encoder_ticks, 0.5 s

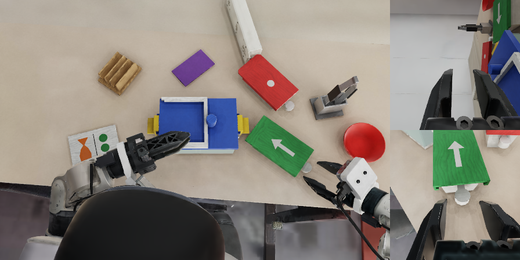R joints 9 -58 -11 12 31 -4 67, 228 -249 37, 44 68 -59, 84 -55 0, 40. L joints 2 14 8 -29 46 -55 -34, 223 18 148, 51 -86 0, 0 0 -100, 24. Camera 76 -27 682, 30 5 -95, 17 -99 0
2154,1391,1921,2181,2398,1999,2814,40,2071,2204,2141,1713,2568,1418,1656,24

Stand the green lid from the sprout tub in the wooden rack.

2122,1413,1957,2174,2374,2009,2784,40,2071,2204,2141,1714,2568,1418,1656,24
